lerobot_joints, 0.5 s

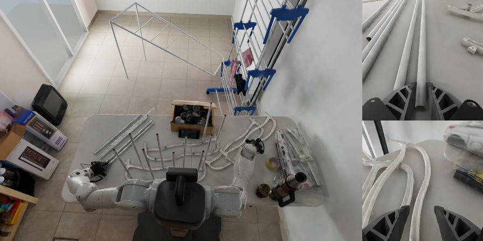R joints -76 -69 104 -72 31 30 -27, 518 -553 75, 62 -56 -55, -67 -74 0, 36. L joints 91 -26 -61 -35 -57 -30 -63, 315 539 9, 66 -48 -58, -59 -81 0, 12. Camera -193 -2 1379, 56 2 -83, 6 -100 1
{"right_j1.pos": -76.4, "right_j2.pos": -68.8, "right_j3.pos": 104.0, "right_j4.pos": -72.3, "right_j5.pos": 30.5, "right_j6.pos": 30.4, "right_j7.pos": -27.3, "right_grip.pos": 43, "left_j1.pos": 90.6, "left_j2.pos": -26.0, "left_j3.pos": -61.0, "left_j4.pos": -34.8, "left_j5.pos": -57.2, "left_j6.pos": -29.5, "left_j7.pos": -62.6, "left_grip.pos": 14}

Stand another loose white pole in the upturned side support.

{"right_j1.pos": -76.4, "right_j2.pos": -68.8, "right_j3.pos": 104.0, "right_j4.pos": -72.3, "right_j5.pos": 30.5, "right_j6.pos": 30.4, "right_j7.pos": -27.3, "right_grip.pos": 44, "left_j1.pos": 110.1, "left_j2.pos": -10.7, "left_j3.pos": -65.7, "left_j4.pos": -53.3, "left_j5.pos": -70.6, "left_j6.pos": -28.2, "left_j7.pos": -55.2, "left_grip.pos": 0}
